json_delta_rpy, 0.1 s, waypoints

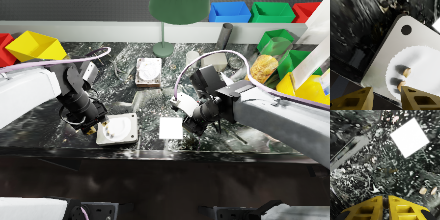R 282 -71 67, 17 31 -94, 84 -54 -3, 5. L 258 230 82, -4 0 -100, 63 -77 -3, 26. Camera 56 -1 559, 49 2 -87, 3 -100 -1

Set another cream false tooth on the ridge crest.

{"right": {"position": {"x": 5.0, "y": 40.4, "z": 13.5}, "rotation": {"roll": -0.7, "pitch": -0.8, "yaw": -10.0}, "grip": 0.01}, "left": {"position": {"x": 3.9, "y": 26.6, "z": 8.0}, "rotation": {"roll": 0.1, "pitch": -1.5, "yaw": -5.4}}}
